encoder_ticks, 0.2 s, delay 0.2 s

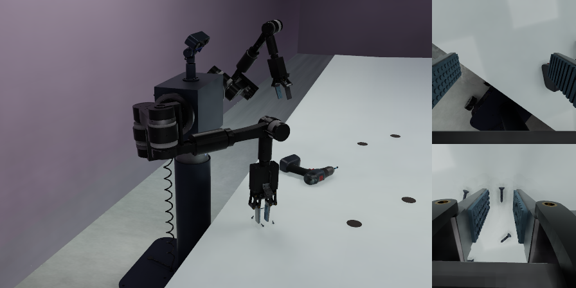R joints 3 38 -99 93 92 97, 427 -285 33, -1 0 -100, -76 -65 0, 25. L joints -53 -8 -114 78 -124 119, 344 493 269, 29 -2 -96, 62 -76 21, 84. Torso joints 81. Base. Camera 755 -1743 853, -31 89 -34, 95 33 0
2083,2486,925,3102,3097,3150,25,1448,1954,751,2932,641,3408,84,81,0,0,2048

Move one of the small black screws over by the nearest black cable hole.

2059,2484,919,3085,3081,3152,27,1448,1954,751,2932,641,3408,84,81,0,0,2048
